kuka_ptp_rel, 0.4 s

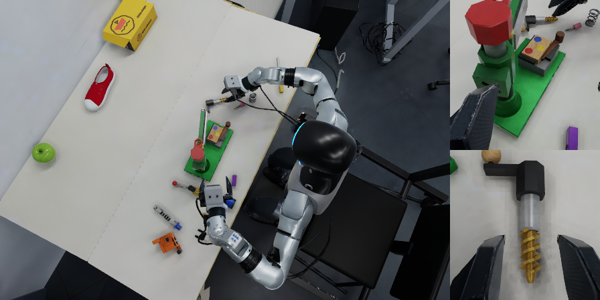R joints -54 -58 48 19 54 26 27, 386 -161 43, 56 52 -65, 68 -73 0, 34. L joints 18 84 45 -24 -73 37 -47, 244 171 221, 48 -76 -43, -83 -55 5, 66. Camera 156 274 1159, 11 -21 -97, -88 -47 0

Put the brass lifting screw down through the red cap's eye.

R: PTP_REL {A1 -1.88, A2 3.89, A3 1.01, A4 6.09, A5 -2.02, A6 -1.73, A7 2.14}
R: GRIP(34.1)
L: GRIP(66.2)
